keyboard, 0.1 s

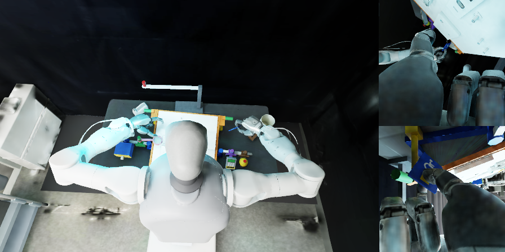R 299 1124 596, -45 84 31, 32 47 -82, 2, tips -39 -91 193, -39 -98 192, -24 -78 97, -3 -79 92, 16 -86 81. L -180 1076 555, 66 74 -13, 36 -15 92, 74, tips -55 58 197, -55 146 197, -24 80 99, -4 81 93, 14 86 82. Camera 1281, 1 88 47, 100 -1 0

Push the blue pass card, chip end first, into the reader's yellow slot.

R> a16 r6 k1 e1 j5 x2 L> d5 r4 w2 k2 q2 l4 x17 thumb 1 3 0 index 2 -4 0
